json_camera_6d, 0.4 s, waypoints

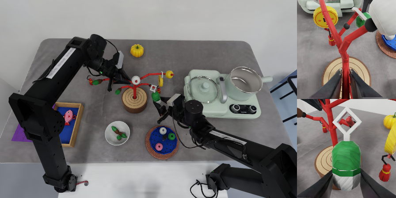R 42 10 708, -71 -42 56, 69 -56 46, 34. L -87 -77 684, 70 38 61, -7 88 -47, 8. Camera 770, 4 -46 -89
{"right": {"position": [0.042, 0.010, 0.708], "rotation": [-0.121, -0.711, -0.693, 0.691, -0.562, 0.455], "gripper": 0.034}, "left": {"position": [-0.087, -0.077, 0.684], "rotation": [0.712, -0.288, -0.641, -0.068, 0.880, -0.470], "gripper": 0.008}}

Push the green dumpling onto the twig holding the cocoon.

{"right": {"position": [0.032, 0.000, 0.727], "rotation": [-0.115, -0.706, -0.699, 0.692, -0.562, 0.454], "gripper": 0.000}, "left": {"position": [-0.087, -0.072, 0.694], "rotation": [0.729, -0.285, -0.622, -0.072, 0.872, -0.484], "gripper": 0.000}}
